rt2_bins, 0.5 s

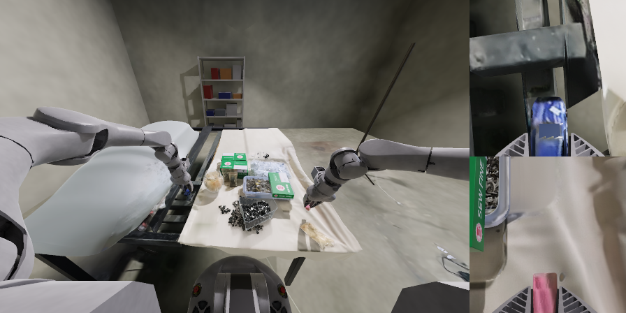R 336 -344 78, 30 -4 -95, -12 -99 0, 20. L 490 322 27, 26 -3 -97, -17 -99 -2, 32. Base. Camera -119 25 621, 87 0 -50, 0 -100 0

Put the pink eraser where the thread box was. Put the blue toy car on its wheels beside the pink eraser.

0 124 168 171 128 128 173 255 83 79 165 127 127 124 211 128 128 128
